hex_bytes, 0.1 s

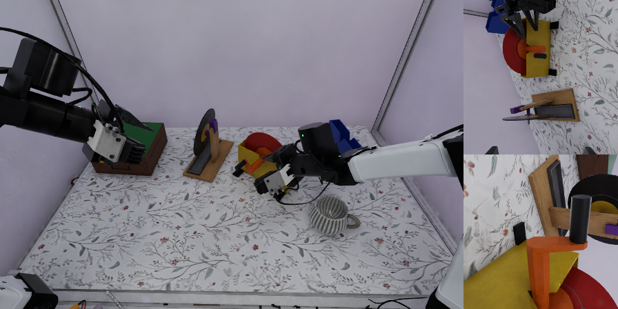R 97 520 553, -62 53 58, -40 -85 36, 49. L -184 312 405, 66 64 39, -41 74 -53, 55. Camera 654, -1 65 76, 100 2 0

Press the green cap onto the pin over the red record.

7F885873F80884E8D677E800800800800800800682
